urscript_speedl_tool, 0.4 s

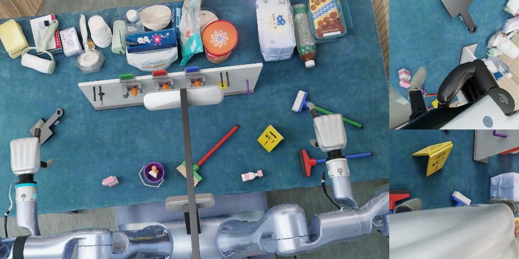R 358 1427 356, -36 84 42, -14 -49 86, 104, tips -13 66 141, -17 158 142, -32 79 99, -43 85 79, -59 88 69. L -446 1421 292, 45 75 48, -18 -45 88, 105, tips 19 66 141, 27 161 141, 27 81 76, 46 85 70, 60 86 57. Camera 1591, 0 97 23, 100 0 0

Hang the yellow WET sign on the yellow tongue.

speedl(in_tool([0.129, -0.045, 0.078, 0.39, -0.94, -0.77]), a=5) # right
rq_move(46) # right
set_thumb([0.001, 0.016, -0.007]) # right
set_index([-0.004, -0.017, 0.006]) # right
set_middle([0.000, 0.000, 0.000]) # right
set_ring([0.000, 0.000, 0.000]) # right
set_little([0.000, 0.000, 0.000]) # right
speedl(in_tool([0.000, 0.000, 0.000, 0.00, 0.00, 0.00]), a=5) # left
rq_move(0) # left
set_thumb([0.000, 0.000, 0.000]) # left
set_index([0.000, 0.000, 0.000]) # left
set_middle([0.000, 0.000, 0.000]) # left
set_ring([0.000, 0.000, 0.000]) # left
set_little([0.000, 0.000, 0.000]) # left
